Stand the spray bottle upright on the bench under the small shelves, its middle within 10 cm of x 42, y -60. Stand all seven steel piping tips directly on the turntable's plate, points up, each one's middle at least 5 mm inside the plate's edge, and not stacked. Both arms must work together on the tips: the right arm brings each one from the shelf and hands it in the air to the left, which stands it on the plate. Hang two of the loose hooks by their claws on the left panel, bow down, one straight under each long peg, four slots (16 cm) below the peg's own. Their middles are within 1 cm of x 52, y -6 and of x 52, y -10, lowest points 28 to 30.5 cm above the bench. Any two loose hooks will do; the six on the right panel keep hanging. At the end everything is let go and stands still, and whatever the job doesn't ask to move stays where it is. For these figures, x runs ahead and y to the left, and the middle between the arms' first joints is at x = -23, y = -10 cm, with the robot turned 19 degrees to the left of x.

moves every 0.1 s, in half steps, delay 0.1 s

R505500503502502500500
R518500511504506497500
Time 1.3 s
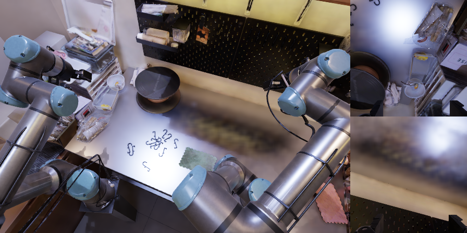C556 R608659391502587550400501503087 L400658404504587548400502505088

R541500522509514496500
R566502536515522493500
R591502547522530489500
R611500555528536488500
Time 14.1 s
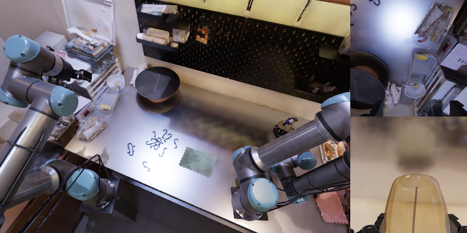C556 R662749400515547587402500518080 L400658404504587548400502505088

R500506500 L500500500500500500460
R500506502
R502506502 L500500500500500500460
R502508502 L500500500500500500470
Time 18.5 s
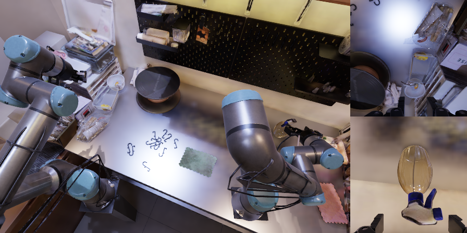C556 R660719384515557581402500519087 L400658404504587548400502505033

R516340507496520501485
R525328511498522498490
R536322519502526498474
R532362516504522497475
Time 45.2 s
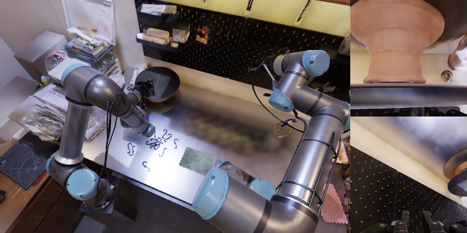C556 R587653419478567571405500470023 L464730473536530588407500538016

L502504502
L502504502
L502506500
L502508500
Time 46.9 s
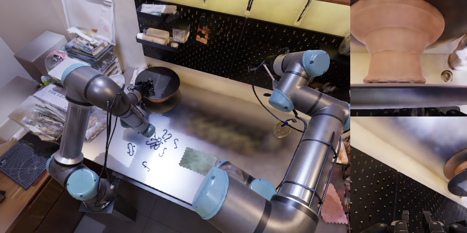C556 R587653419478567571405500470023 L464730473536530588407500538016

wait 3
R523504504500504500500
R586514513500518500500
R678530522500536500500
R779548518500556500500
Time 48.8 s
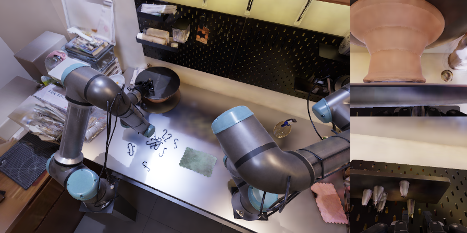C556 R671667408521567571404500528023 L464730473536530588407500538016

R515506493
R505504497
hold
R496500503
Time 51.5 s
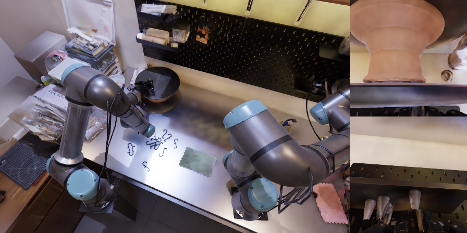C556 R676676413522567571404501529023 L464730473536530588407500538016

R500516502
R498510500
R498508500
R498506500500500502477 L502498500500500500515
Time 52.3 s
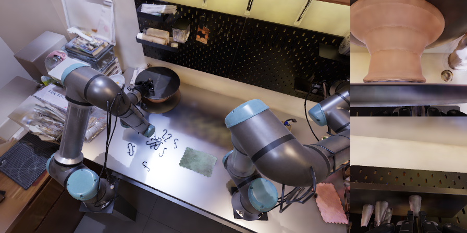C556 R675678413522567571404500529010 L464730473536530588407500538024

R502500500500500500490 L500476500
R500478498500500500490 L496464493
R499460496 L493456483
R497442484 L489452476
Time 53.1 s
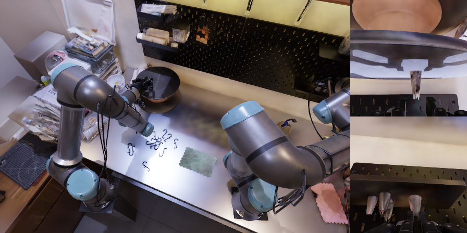C556 R675672410521567571404499529010 L463721470536529588407500538031

R488458472 L492474481
R493474483 L496486489
R496484493 L497494495
R497490496
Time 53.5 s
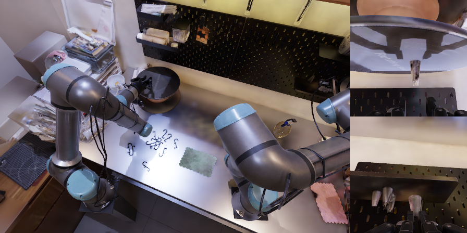C556 R673666406521567571404499529010 L462717467536529588407500538031

R500496500
hold
R501502504
R503504504
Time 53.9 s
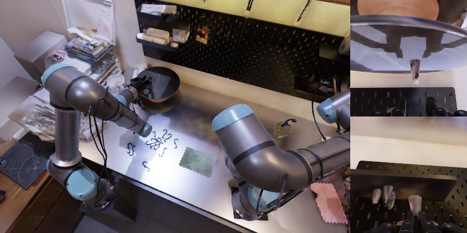C556 R673665405522567571404500529010 L461716467536530588407500538031

R501504504
R500506502
R500506502
R500504500
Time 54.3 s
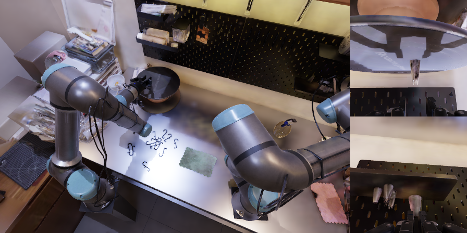C556 R673665406522566571404500529010 L461716467536530588407500538031

hold
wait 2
L529490500502506500500
L605464495502520498500
L716422479504542497500
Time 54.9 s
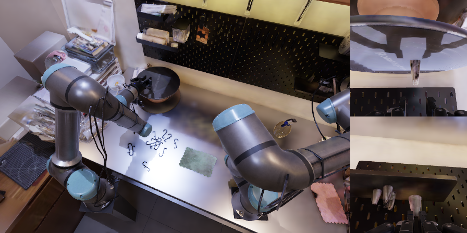C556 R673665406522567571404500529010 L462716467537529588408500538031

L706426477502540498500
L797378445504560497500
L735400449502548498500
L813352401504566497500
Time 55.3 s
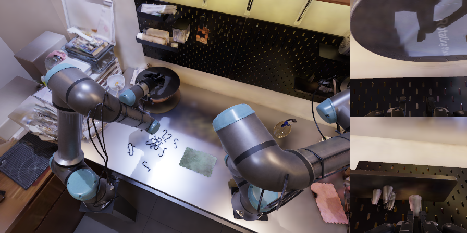C556 R673666406522567571404500529010 L487708465552528581416501554031

L744380413504552497500
L684406429504540497500
L737364377504554497500
L682392398504542497500
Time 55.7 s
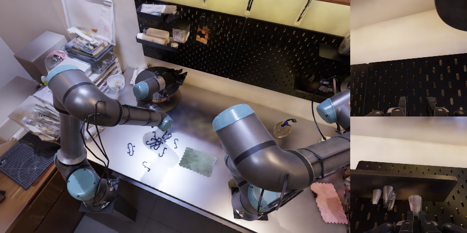C556 R673665406522567571404500529010 L518694456568527568429501571031

L748336332504560497500
L693368362504548497500
L643398390502536498500
L660372352503546495500
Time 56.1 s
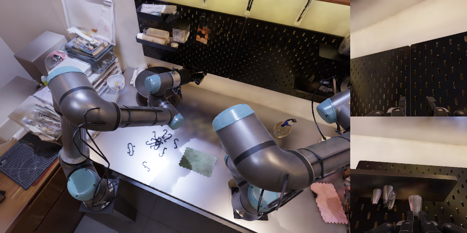C556 R673665406522567571404500529010 L543679440581525552446501584031

L665356326503550495500
L637376350503542495500
L613388363504536497500
L569426409502524498500
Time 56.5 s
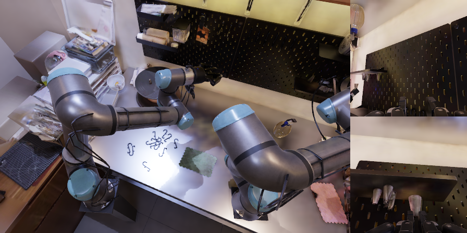C556 R673665406522567571404500529010 L561664423590524537462501592031

L542452443502514500500
L522472467500508500500
L511484482
L504490489
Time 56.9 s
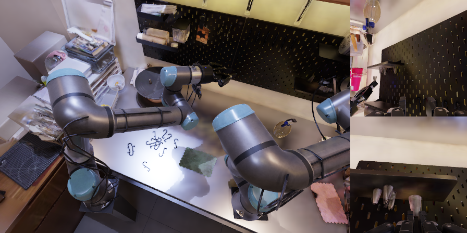C556 R673665406522567571404500529010 L568658415592523531469500595031

L503492493
L501494496
L500496498
hold
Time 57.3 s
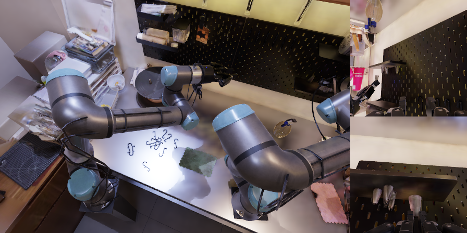C556 R673665406522567571404500529010 L569657414593523530469500595031

hold
hold
R482500512500498500490
R428496537500486500490
R349492571500470500490
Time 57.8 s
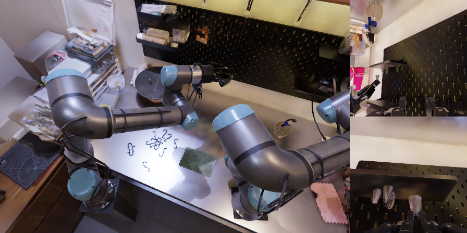C556 R673665406521567571404500529010 L569656414593523530469500595031

R258486595500454500490
R284488582500458500490
R224486580500448500490
R291490554500460500490
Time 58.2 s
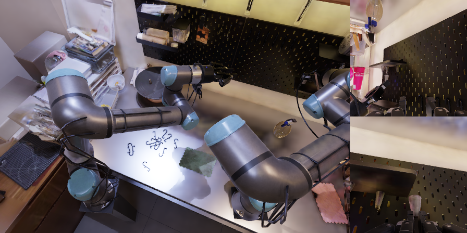C556 R651664416511567574401500515010 L568656414593523530469500595031

R236488545500450500490
R296490529500462500490
R248488516500454500490
R227488500500448500490
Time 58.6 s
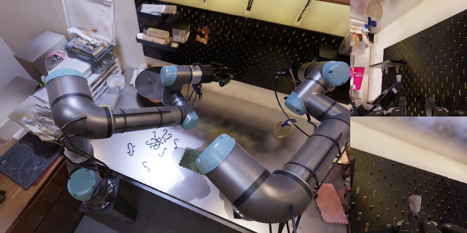C556 R622662422497567574400500496010 L568657414593523530469500595031

R276492494500458500490
R284492482500458500490
R333494478500468500490
R382496481500478500490
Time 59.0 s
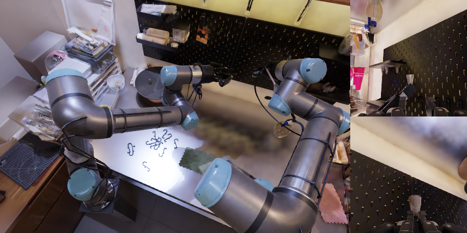C556 R594661422483567573403500477010 L568657414593523530469500595031

R426498486500486500490
R460500492500492500490
R480500494
R491500496
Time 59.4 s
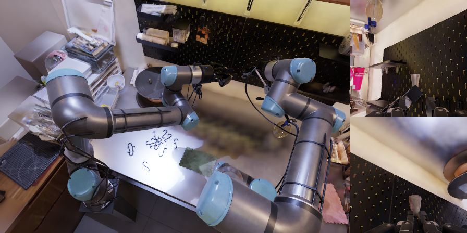C556 R583661421478567571405500470010 L568657414593523530469500595031

R495500497
hold
hold
hold
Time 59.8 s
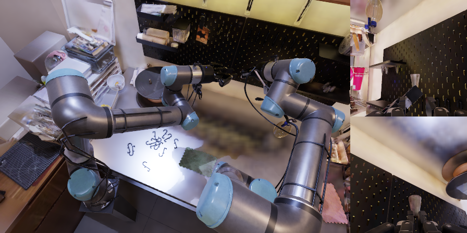C556 R582661420477567571405500469010 L568657414593523530469500595031

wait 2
L509508502
L517516505
L524524509
L524524509
L528526509
L528528509
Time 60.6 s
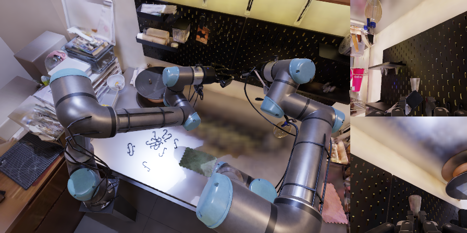C556 R582661420477567571405500469010 L571659415593523530469500595031

L529528511
L528526509
L529522511
L528518509
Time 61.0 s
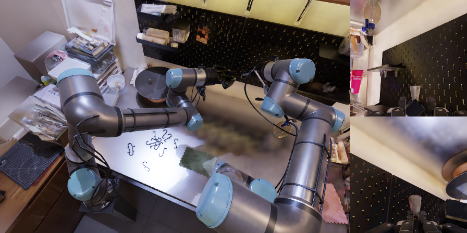C556 R582661420477567571405500469010 L574663416593523530469500595031

L528516509
L526512507
L524510507
L522508508
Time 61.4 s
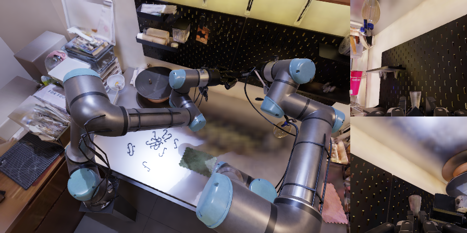C556 R582661420477567571405500469010 L577665417593523530469500595031

L518508507
L517506505
L515504505
L515502503
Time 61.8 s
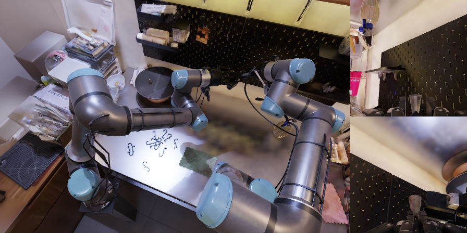C556 R582661420477567571405500469010 L579666418593523530469500595031

L515502503
L515502503
L513502504
L513500502
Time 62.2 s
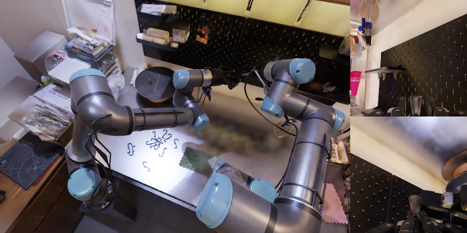C556 R582661420477567571405500469010 L581666419593523530469500595031

L511500502
L511500502
L511500502
L511502502
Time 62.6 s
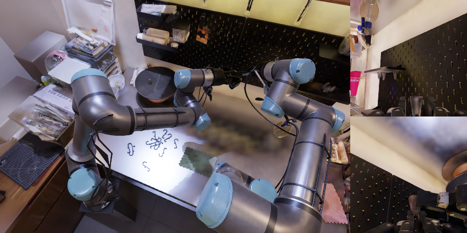C556 R582661420477567571405500469010 L582666419593523530469500595031

L509502502
L509502502
L509500502
L509500502
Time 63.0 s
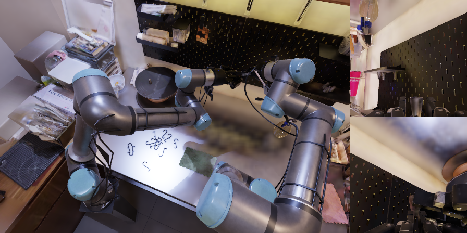C556 R582661420477567571405500469010 L583666419593523530469500595031

L511500502
L508500500
L506500501
L504502499
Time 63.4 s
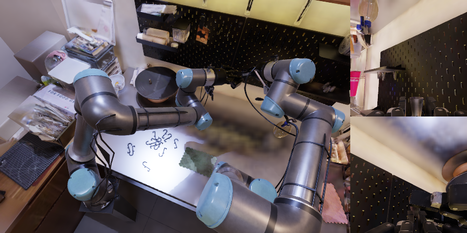C556 R582661420477567571405500469010 L584666420593523530469500595031

L504500499500500500470
L502500500500500500470
L502500500500500500470
hold
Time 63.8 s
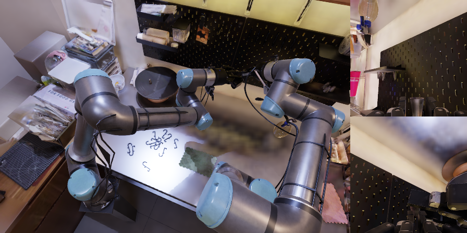C556 R582661420477567571405500469010 L584666420593523530469500595026

L500500500500500500480
L502500498500502500484
L502500498500502500484
L502500498500502500484
R498500500500500500514
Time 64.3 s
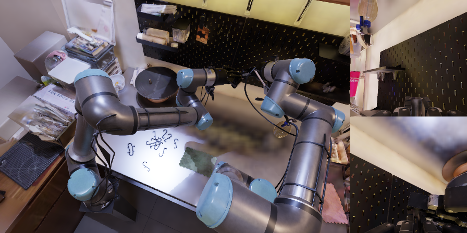C556 R582661420477567571405500470010 L584666420593523530469500595017

R498500500500500500513
R498500500500500500513
R498500500500500500513
R500486500
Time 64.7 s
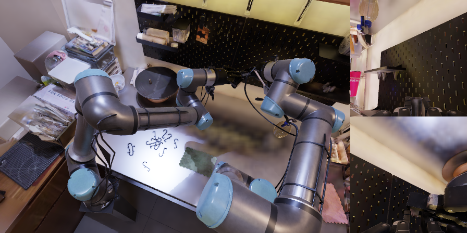C556 R582661420477567571405500470021 L585666420593523529470500595017

R500472500
R522454496
R541442490
R541452490
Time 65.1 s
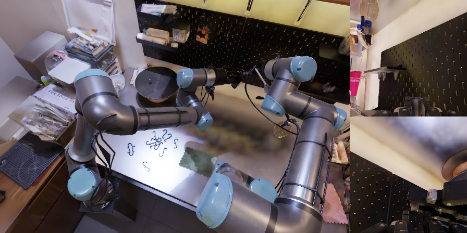C556 R583658420477567571405500470023 L585666420593523529470500595017

R533464489
R519476492
R509486494
R505492497
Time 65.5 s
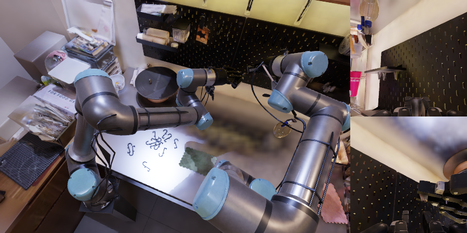C556 R587654419477567571405500470023 L585666420593523529470500595017

R502494498
R502496498
hold
hold
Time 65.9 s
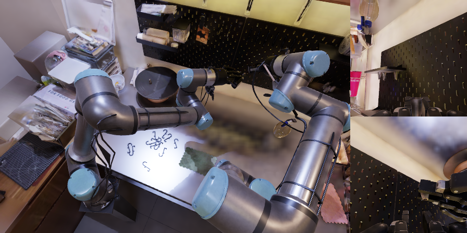C556 R587653419477567571405500470023 L585666420593523529470500595017

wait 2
L476518525500492500490
L414566589498474500490
L316630671496448503490
L328622659496452503490
L360598626498460502490
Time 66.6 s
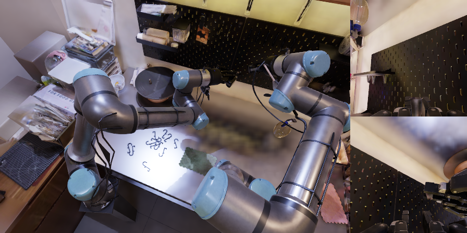C556 R587652419477567571405500470023 L576672429590524538461501592017

L278634656497444505490
L322604619497456505490
L202654662495432505490
L254622625497444505490
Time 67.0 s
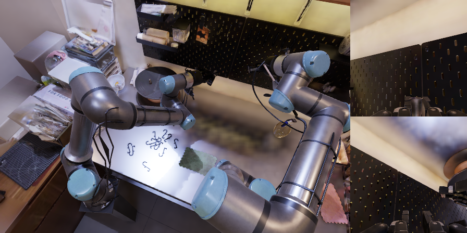C556 R587653419477567571405500470023 L553687447580525555443501582017

L308592591498458502490
L227614595496442503490
L285588567498456502490
L192612572496438503490
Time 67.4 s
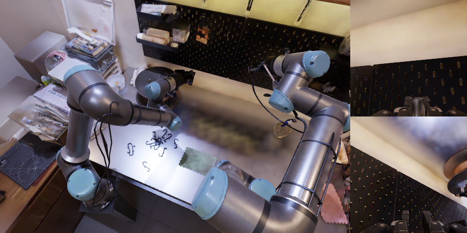C556 R587653419477567571405500470023 L524700461565527571426501568017

L257586551498452502490
L222590539498444502490
L294564523498460502490
L319554514498464502490
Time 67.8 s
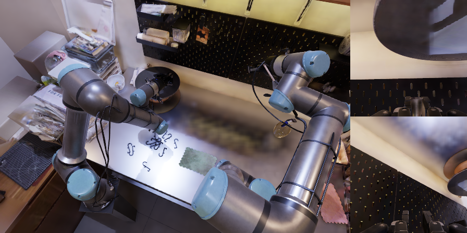C556 R587653419477567571405500470023 L492712468548529583413500549017

L381536505498476502490
L425522503500486500490
L459512500500492500490
L480506500
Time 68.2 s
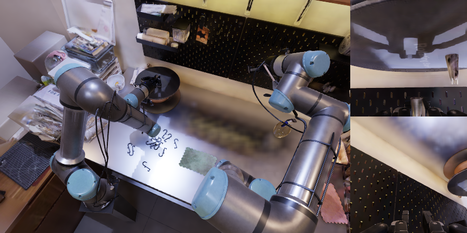C556 R587653419477567571405500470023 L475717469537529588408500539017

L490504500
L496502501
hold
hold
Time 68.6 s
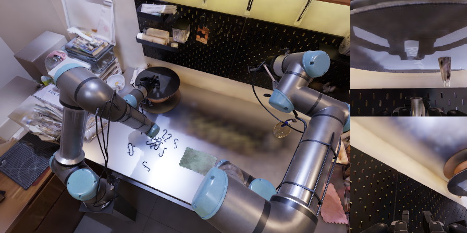C556 R587653419477567571405500470023 L474717469536529589407500538017

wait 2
R522502508502504500500
R583510526504518501500
R674520543511536502500
R777536549517556503500
R746532539515548503500
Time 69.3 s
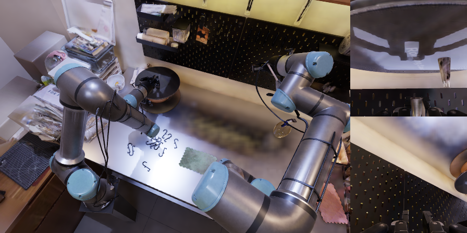C556 R596653421482565573403500476023 L473717469536529589407500538017

R811542515519560502500
R735532502515546501500
R794542472518558500500
R724534469514544499500
